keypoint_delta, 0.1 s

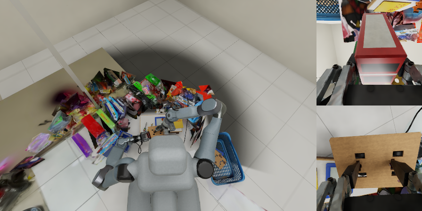R -11 1342 439, -42 89 -15, -85 -45 -28, 62. L -52 1381 432, 95 10 31, -31 1 95, 50. Camera 1647, 0 88 47, 100 1 0

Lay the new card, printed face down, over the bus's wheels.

R500500500513507504487493496 L501499500513498461487499540
